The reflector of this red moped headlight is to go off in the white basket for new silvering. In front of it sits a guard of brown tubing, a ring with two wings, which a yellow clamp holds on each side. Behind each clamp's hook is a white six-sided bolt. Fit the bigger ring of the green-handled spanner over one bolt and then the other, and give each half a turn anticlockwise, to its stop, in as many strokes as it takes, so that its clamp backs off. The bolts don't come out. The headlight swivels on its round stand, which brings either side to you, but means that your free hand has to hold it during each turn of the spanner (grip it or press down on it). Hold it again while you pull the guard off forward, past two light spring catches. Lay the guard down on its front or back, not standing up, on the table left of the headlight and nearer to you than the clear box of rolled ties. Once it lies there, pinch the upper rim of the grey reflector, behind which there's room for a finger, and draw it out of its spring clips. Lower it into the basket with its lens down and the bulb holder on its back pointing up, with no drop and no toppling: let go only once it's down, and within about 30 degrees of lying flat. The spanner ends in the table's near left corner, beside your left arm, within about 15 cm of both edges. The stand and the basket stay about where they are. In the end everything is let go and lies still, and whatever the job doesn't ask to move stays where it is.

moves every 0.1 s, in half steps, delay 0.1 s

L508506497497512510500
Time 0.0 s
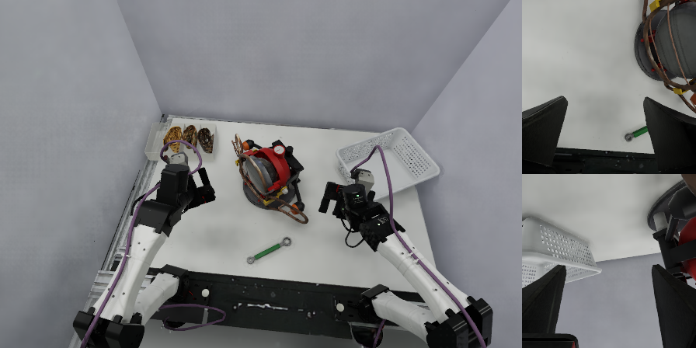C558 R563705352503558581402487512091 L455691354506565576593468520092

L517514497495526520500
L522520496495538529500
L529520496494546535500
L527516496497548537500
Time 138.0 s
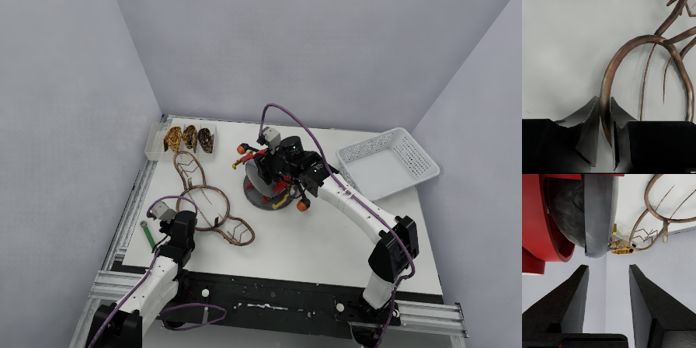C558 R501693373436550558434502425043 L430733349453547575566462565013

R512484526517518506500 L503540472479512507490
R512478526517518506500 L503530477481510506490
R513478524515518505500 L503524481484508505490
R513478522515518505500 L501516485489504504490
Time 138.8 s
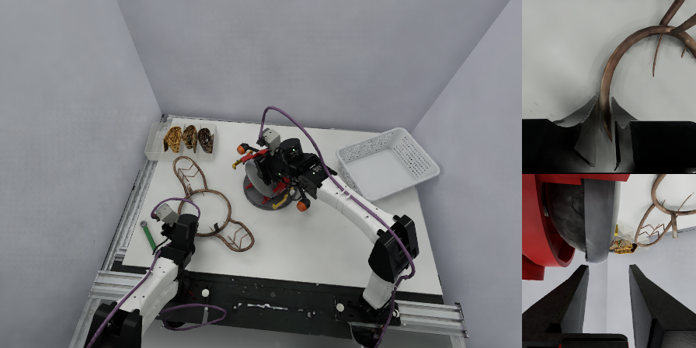C558 R501694374436548561432503426043 L432738345456553573571471564014

R512478517512512504500 L496496503
R507476513510510503500 L498496504
R504480509507506504500 L498496504
R503490504 L497494505
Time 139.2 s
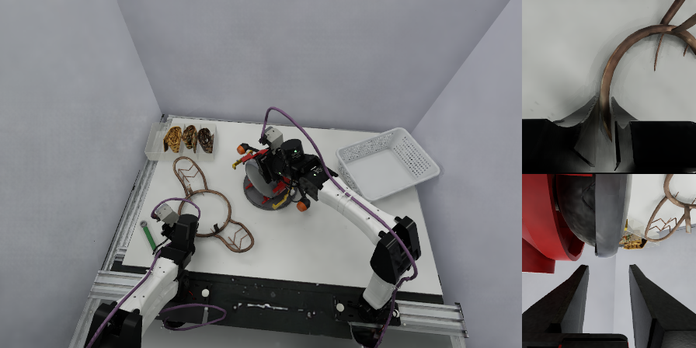C558 R502691377439544566428506431043 L432739345456553572571472564014

L497494505
R499508497 L499494506
R499510497 L499494506
R499510497 L499494506
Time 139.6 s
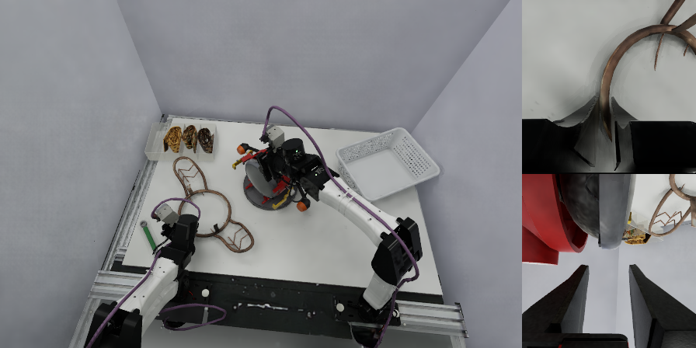C558 R502690377439542567428506431043 L432739345456553572571472564014

R499510497 L499494506
R499510497 L499494506
R499508497 L500494504
R499508497 L500492504
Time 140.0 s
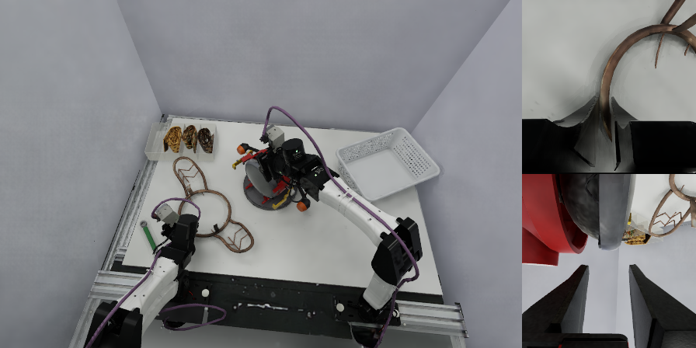C558 R503690377439542567428506431043 L432739345456553572571472564014

R499506497 L500492504
R499506497 L498494504
R499506497 L498496504
R501506498 L498496504
R501506498 L498496504
R501506498 L498494504
R500504500 L498496504
R500504500 L498496504
hold
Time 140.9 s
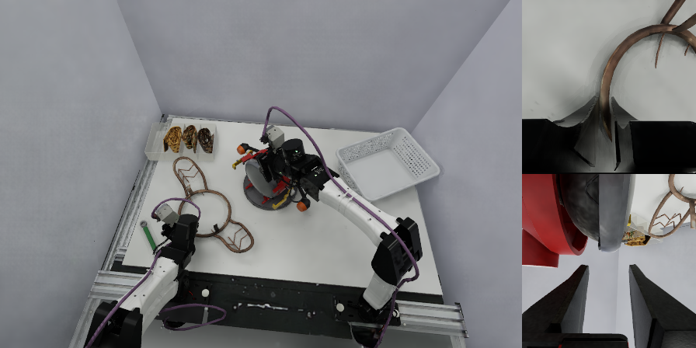C558 R503691377440543567428506431043 L432739345456553572571472564014

L498496504
L498496504
L499496502
L499496502501498498515
L499496502501498498515
L499496502501498498514
L503498504
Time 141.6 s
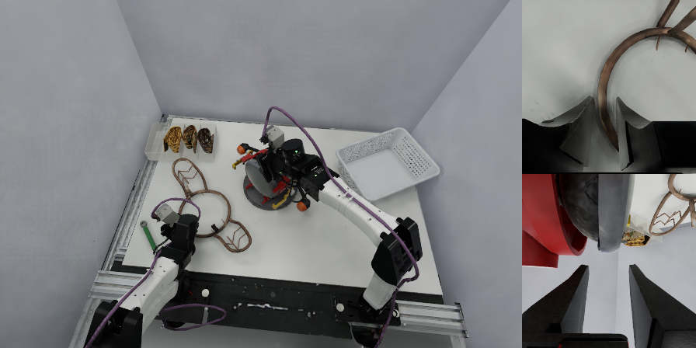C558 R503691376439543567428506431043 L431739345455553572571472565028

L503496504
L501498503
L503496504
L503496504
L503496504
L507470495
L511444487
L510424485503508495500
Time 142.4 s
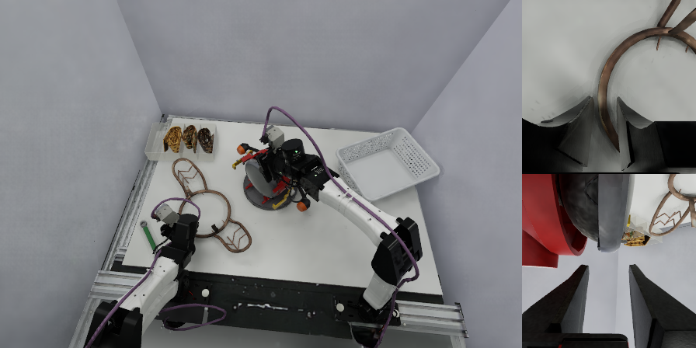C558 R503691376439543567428506431043 L432736345456552573570470564028

L504426478499514493500
L496446471489526490500
L500460473485540486500
L511462483484554483500
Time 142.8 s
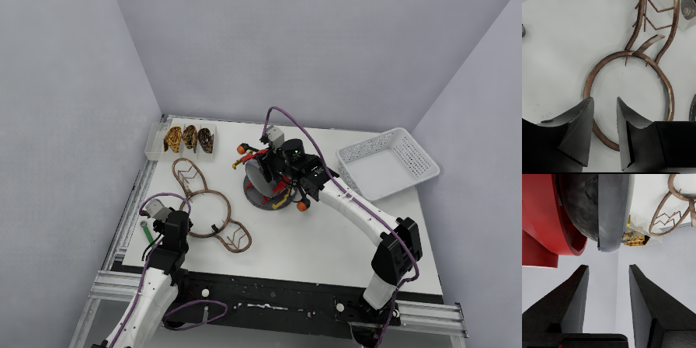C558 R503691376439543567428506431043 L429720345460548578569459560028

L530458490488566479500
L547472496493564483500
R498510504 L555468501498566481500
R496518503 L558470500501564480500
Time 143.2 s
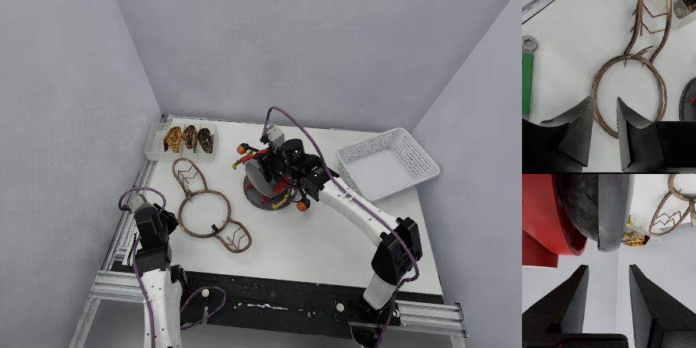C558 R503691376439543567428506431043 L427714344476553581574455551028

R496522504 L547460501504558479500
R496518504 L539464502505546485500
R495512506 L546468503506546487500
R495506506504502502500 L543472499506542487500
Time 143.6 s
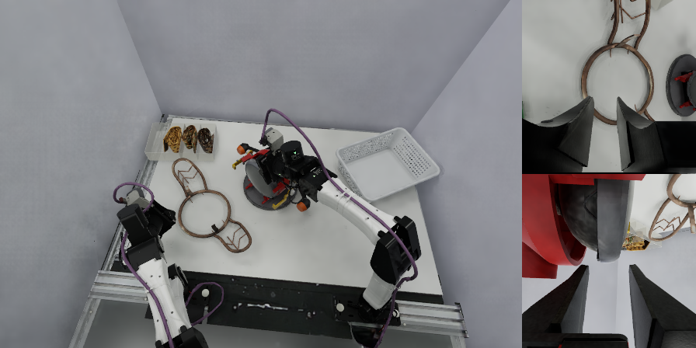C558 R503694376440545566428506431043 L428710345493555583577449540028

R495506506 L534470499506536487500
R495508506 L527470500506532487500
R495510506 L530472499507532490500
R493510505 L530472497507530490500
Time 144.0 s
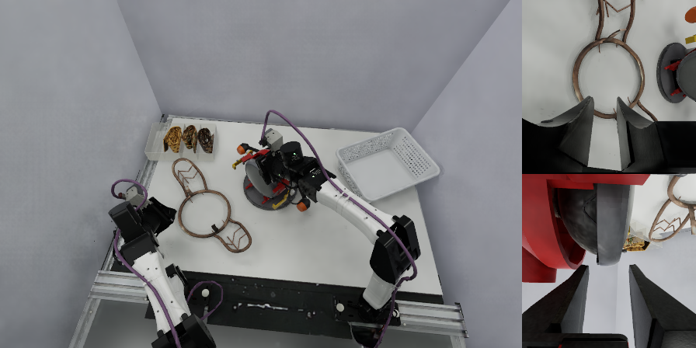C558 R502696377440545566428506431043 L428706345504554584578445531028

R494508504 L528472498507528490500
R494504504 L526478497506524492500
R494500504 L526482497506520492500
R494498504 L525488495507518495500
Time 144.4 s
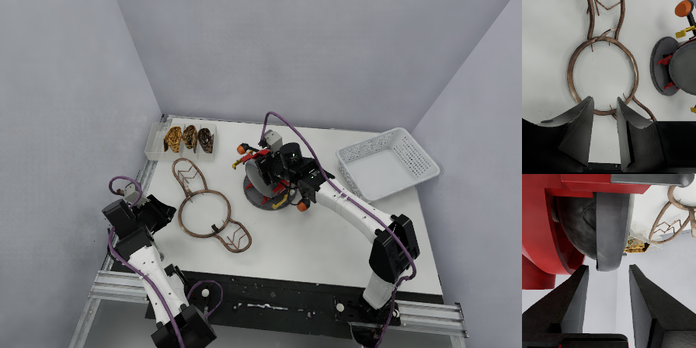C558 R502697377440545566428506431043 L429705346509554584578443528028

R495498502 L523488494507516495500
R495498502 L522488496506514496500
R496500503 L522488496506514496500
L520488496504512496500
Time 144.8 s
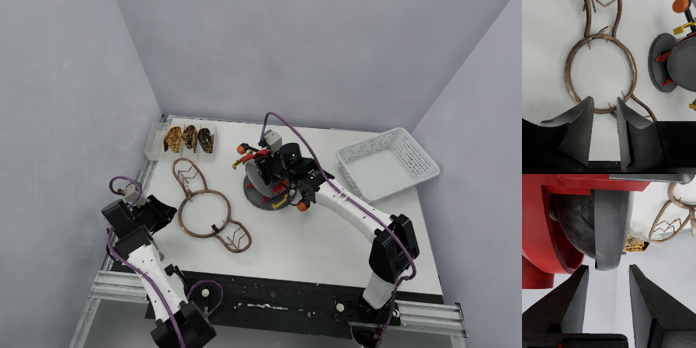C558 R501697377439544566428506431043 L430705345512553584578442525028

L514490498504508497500
L509494500
hold
hold
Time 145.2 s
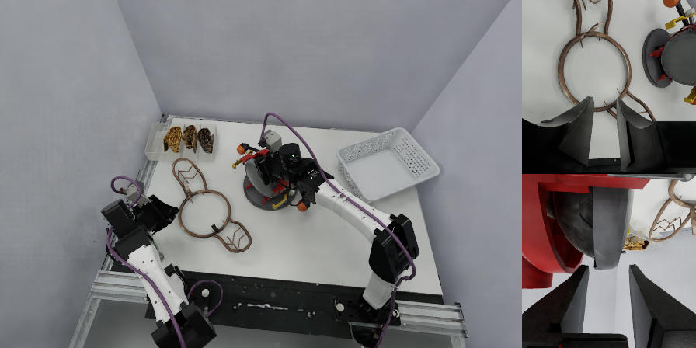C558 R501696377439543567428506431043 L432703345516551585578441521028

hold
hold
R504506497
R504510496498502499500
R504508496
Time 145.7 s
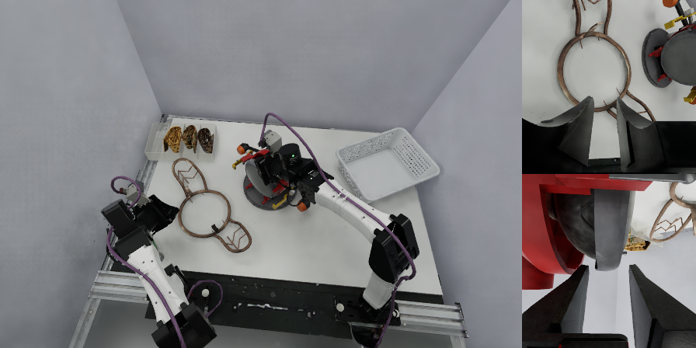C558 R502698377440544567428506431043 L432703345516551585578441521028

hold
R500490500
R498490499
R498490499
R498490499
R498490499
R500490500
R500490500
